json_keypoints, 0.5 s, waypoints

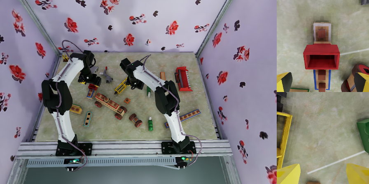R 387 -55 76, 18 -8 -98, -37 -93 1, 57. L 393 237 92, -1 1 -100, -22 -98 -1, 78. Camera -121 -44 912, 48 -3 -88, -2 -100 2
{"right": {"points": [365.6, -44.9, 194.0, 401.5, -18.7, 76.1, 373.3, -90.4, 76.7]}, "left": {"points": [393.6, 235.6, 212.2, 382.0, 189.6, 91.6, 403.4, 285.2, 92.8]}}

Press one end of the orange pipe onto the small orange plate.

{"right": {"points": [468.4, -226.5, 199.1, 498.0, -189.8, 82.2, 493.8, -266.9, 82.4]}, "left": {"points": [393.6, 235.6, 212.1, 382.0, 189.7, 91.5, 403.4, 285.1, 92.8]}}
